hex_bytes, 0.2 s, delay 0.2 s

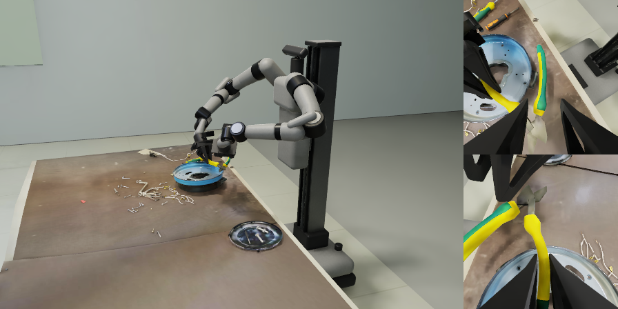R -103 681 1782, 35 69 -63, -87 -1 -49, 13. L -22 641 1739, 10 72 69, 98 3 -18, 40. Camera 825, 0 34 94, 100 0 0

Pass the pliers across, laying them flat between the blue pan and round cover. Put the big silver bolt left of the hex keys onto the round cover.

800800800800800800FFF8157EE9458047EA804A50
